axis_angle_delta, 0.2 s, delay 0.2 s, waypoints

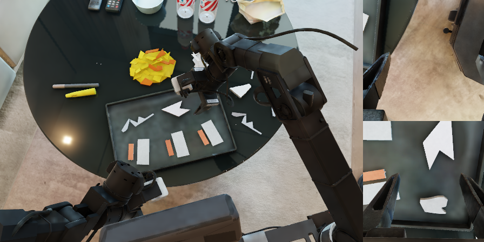R 427 -111 69, -5 44 -90, 100 4 -3, 68. L 178 85 98, 7 -34 -94, -98 -20 0, 99. Camera 103 6 819, 34 -9 -94, -25 -97 0

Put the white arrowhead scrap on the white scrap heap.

right position: 1.3 1.3 -0.6; rotation: 0.44 -0.64 0.63 3.4; gripper: 6.8
left position: -0.3 0.5 0.4; rotation: 0.51 0.83 -0.22 0.4; gripper: 10.0
